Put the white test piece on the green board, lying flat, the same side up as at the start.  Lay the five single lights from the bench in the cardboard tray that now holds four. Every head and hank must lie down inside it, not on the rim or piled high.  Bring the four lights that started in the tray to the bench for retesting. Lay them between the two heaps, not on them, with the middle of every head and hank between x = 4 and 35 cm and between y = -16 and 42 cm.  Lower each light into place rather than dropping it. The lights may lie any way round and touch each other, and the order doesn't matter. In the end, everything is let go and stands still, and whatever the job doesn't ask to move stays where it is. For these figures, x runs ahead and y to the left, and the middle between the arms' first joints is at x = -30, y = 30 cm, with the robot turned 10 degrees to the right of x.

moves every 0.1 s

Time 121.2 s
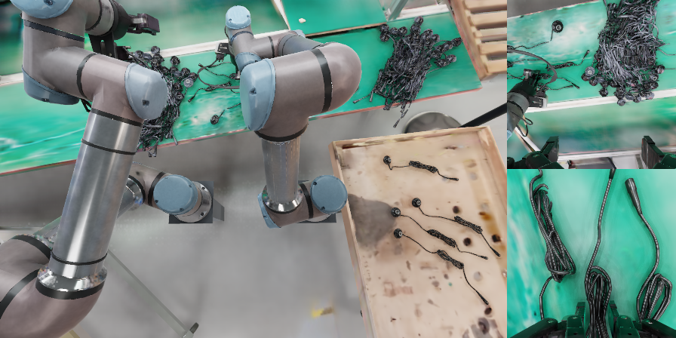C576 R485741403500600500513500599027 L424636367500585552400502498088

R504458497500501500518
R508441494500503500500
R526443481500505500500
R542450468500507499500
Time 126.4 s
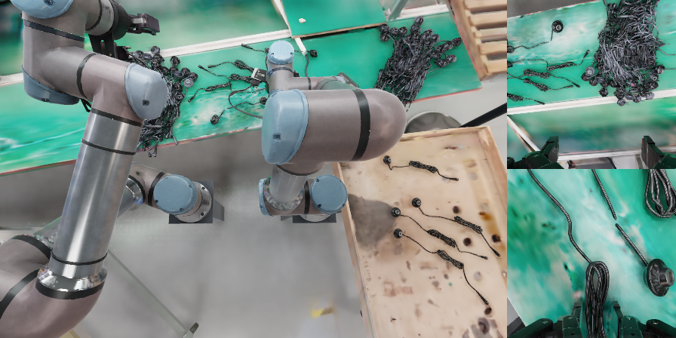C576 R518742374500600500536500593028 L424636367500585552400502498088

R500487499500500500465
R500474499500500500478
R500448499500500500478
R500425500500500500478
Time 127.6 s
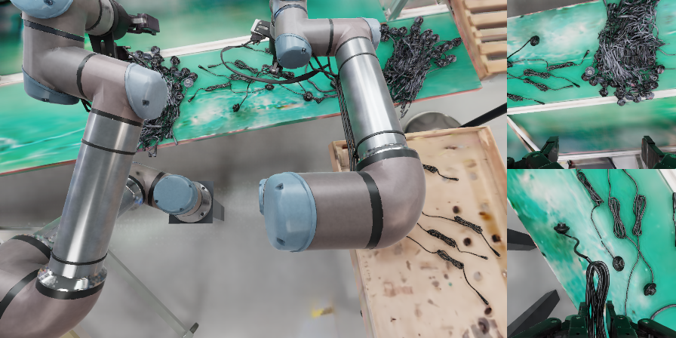C576 R518686374500600499537500593022 L424636367500585552400502498088

R500443497
R500464498
R500480499
R500490499
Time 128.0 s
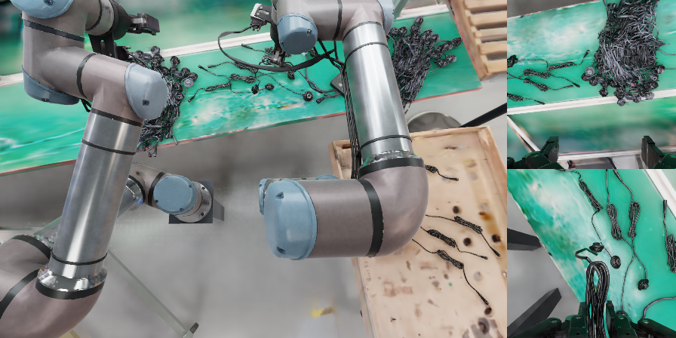C576 R518675374500600499537500593022 L424636367500585552400502498088

R500495499
hold
hold
R500503500
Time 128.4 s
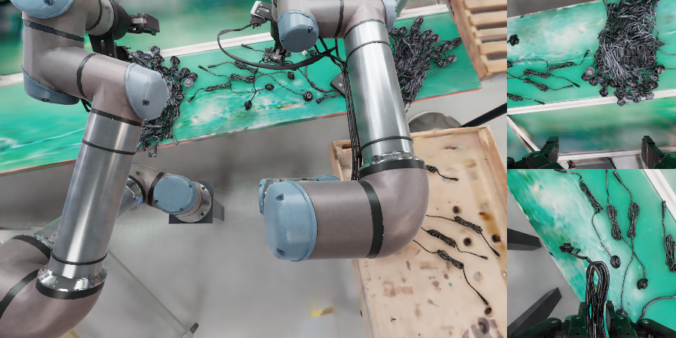C576 R518674373500600500537500593022 L424636367500585552400502498088

R500504500
R500504501
R500503500
R500502500
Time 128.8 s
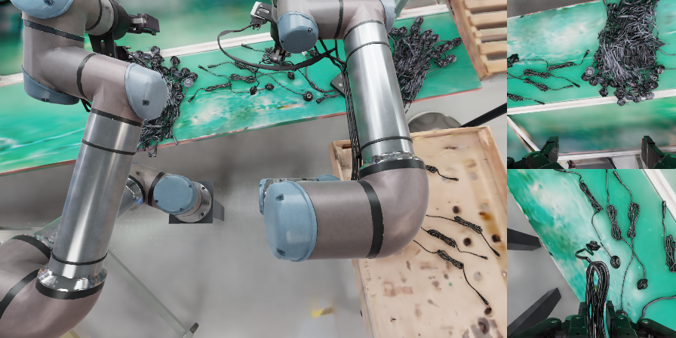C576 R518674373500600500536500593022 L424636367500585552400502498088

hold
hold
hold
hold
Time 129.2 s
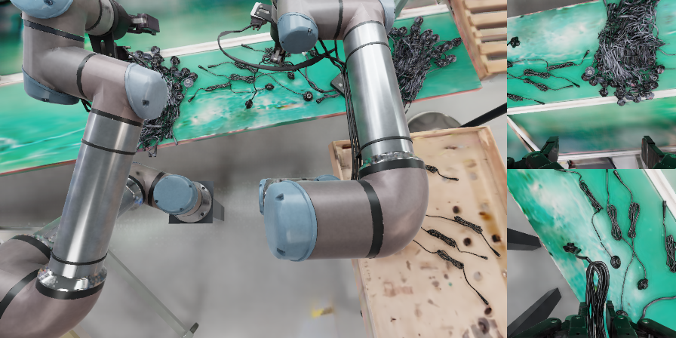C576 R518675373500600500536500593022 L424636367500585552400502498088

hold
hold
hold
hold
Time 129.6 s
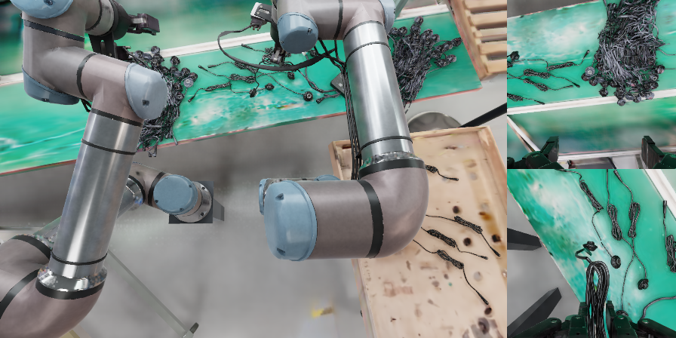C576 R518675373500600499536500593022 L424636367500585552400502498088

hold
hold
R511500497
R523500494
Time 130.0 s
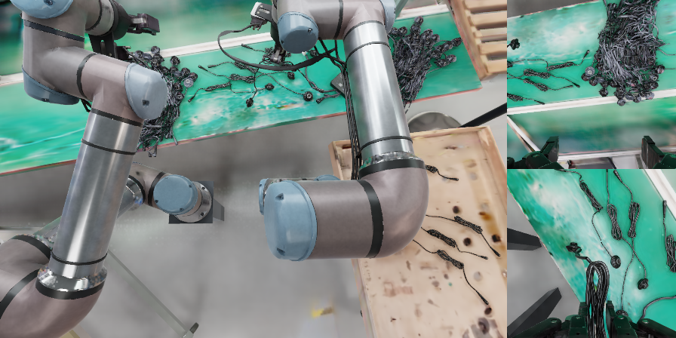C576 R518674373500600500536500593022 L424636367500585552400502498088

R546501487
R565502481501501500490
R582502475
R593502471501502500490
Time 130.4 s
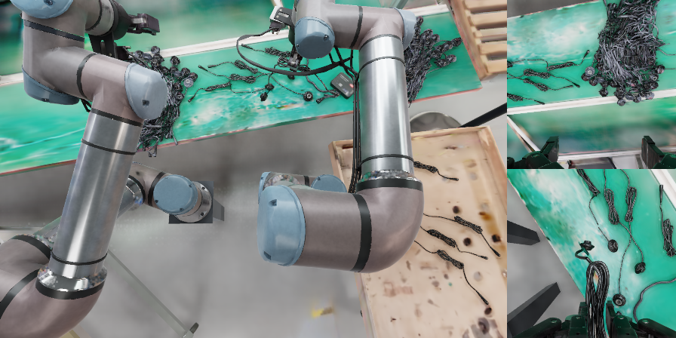C576 R529674371500600500537500593022 L424636367500585552400502498088

R599502469500503500490
R603502468
R604503467500503500490
R605503467500503501490
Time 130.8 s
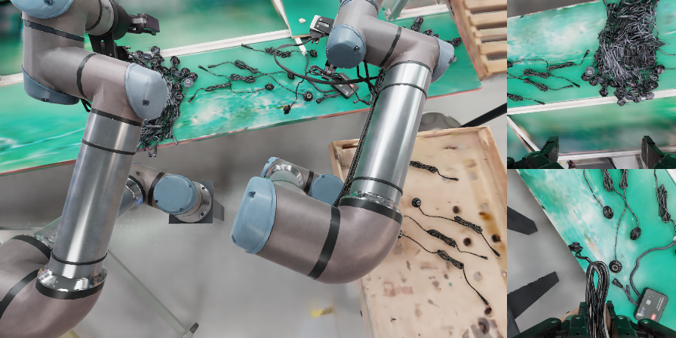C576 R557675363500600500539500592022 L424636367500585552400502498088

R606503466500503501490
R606503466500504501490
R606503466500504500490
R606503465500504500490
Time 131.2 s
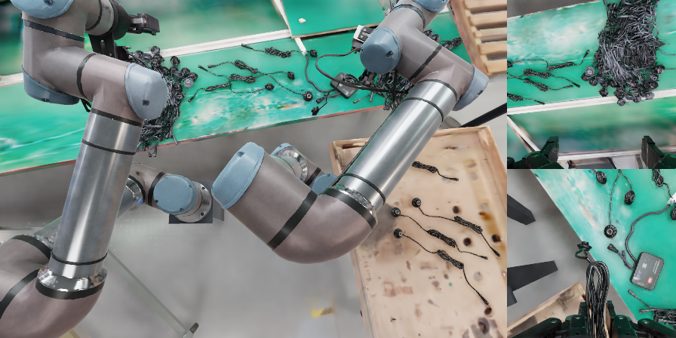C576 R583675356500600500542500591022 L424636367500585552400502498088

R602512462500504500490
R599521458500503500490
R585539452500503500490
R571556447500503500490
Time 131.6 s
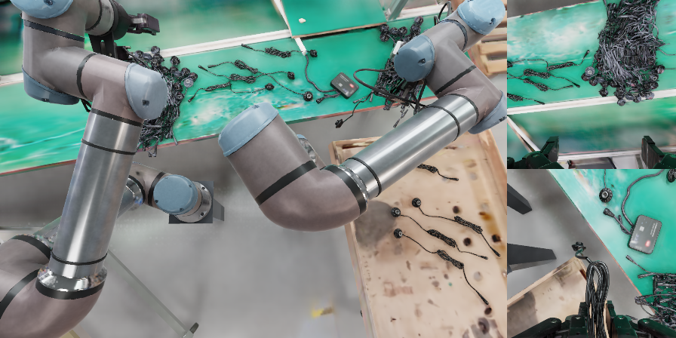C576 R607680347500600500545500590022 L424636367500585552400502498088

R557570444500503500490
R546579442500503500490
R546581442500503500490
R549581442
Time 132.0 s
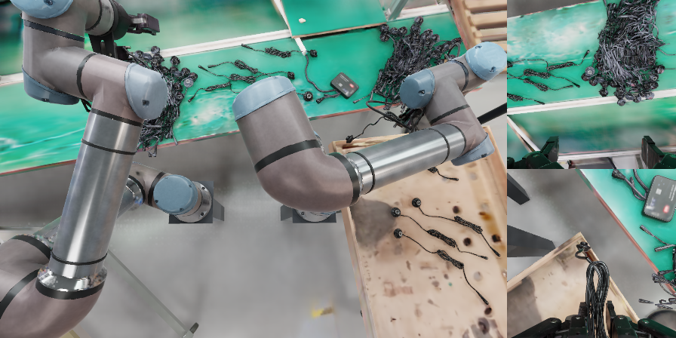C576 R620697333500600501547500588022 L424636367500585552400502498088

R558575444
R566569445500502500490
R573564447
R577561449
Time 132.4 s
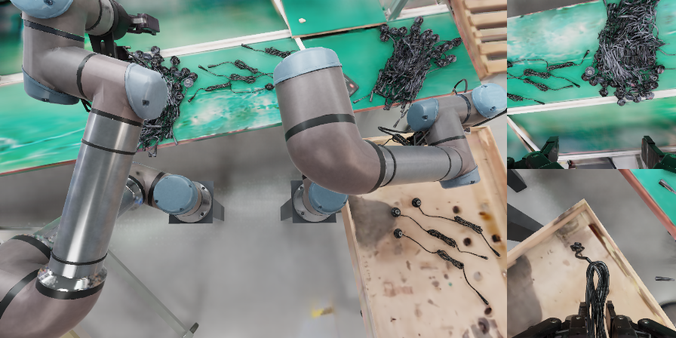C576 R633712322500600501548500588022 L424636367500585552400502498088

R578562451
R578563452
R577566454
R576570455
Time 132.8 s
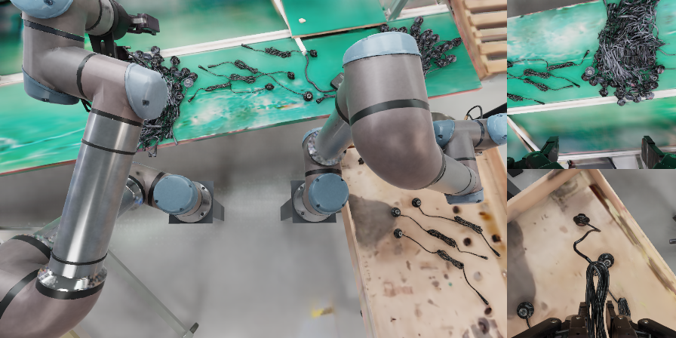C576 R655729310500600501549500587022 L424636367500585552400502498088

R573574457
R571577458
R562580463
R554583467
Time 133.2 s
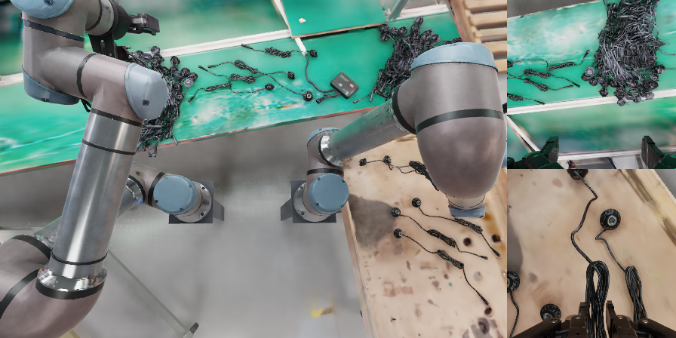C576 R672747300500600501549500587022 L424636367500585552400502498088

R540575475
R529567482
R519556488
R513547491
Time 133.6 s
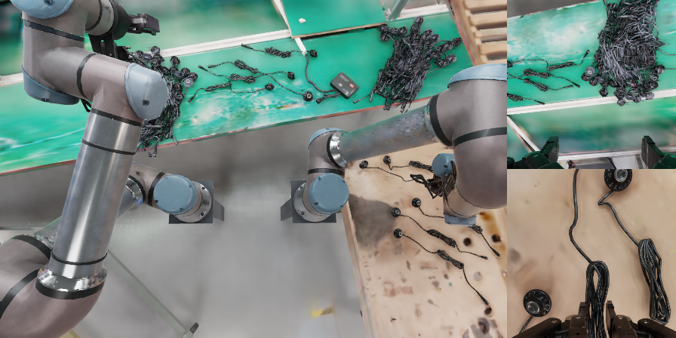C576 R680763295500600501549500587022 L424636367500585552400502498088

R508533494
R505521496
R503512498
R501506499
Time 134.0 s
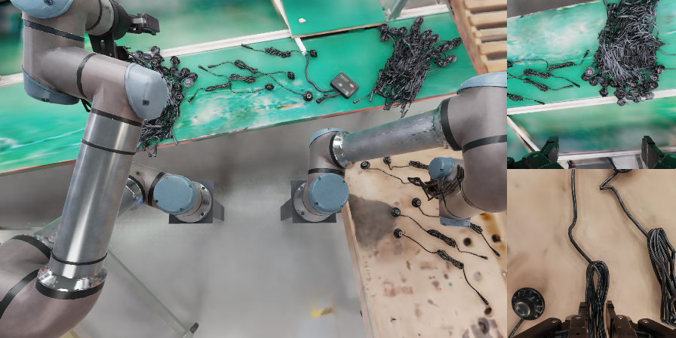C576 R682769294500600501549500587022 L424636367500585552400502498088

R501503499
hold
hold
hold
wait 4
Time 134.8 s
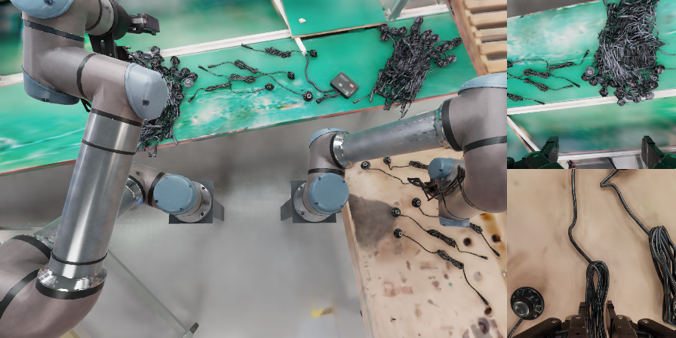C576 R682770294500600501549500587022 L424636367500585552400502498088

R499499501500500500524
R499499501500500500524
R499489501500500500524
R499479500500500500524
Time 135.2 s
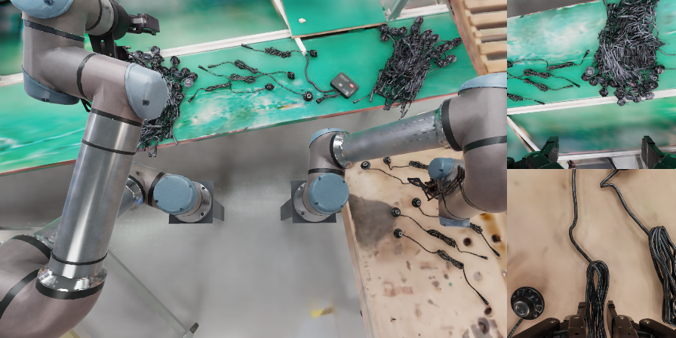C576 R682769294500600501549500587032 L424636367500585552400502498088

R499459500500500500521
R500442500500500500505
R500425500
R501413500
